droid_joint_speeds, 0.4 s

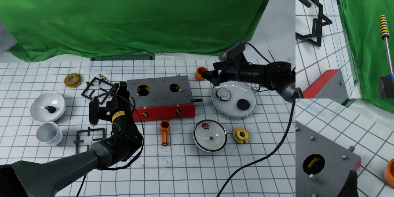R joints -5 119 -84 62 37 -87, 520 -206 123, 55 57 -61, 65 -75 -10, 64. L joints -46 107 -57 -81 -57 -26, 418 120 152, 92 22 -33, 38 -21 90, 14. Camera 89 18 676, 49 1 -87, 1 -100 0

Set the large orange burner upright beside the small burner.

[-0.24, 0.81, -1.23, -0.17, 0.80, -0.30, 0.34, 0.00, 0.00, 0.00, 0.00, 0.00, 0.00, 1.00]
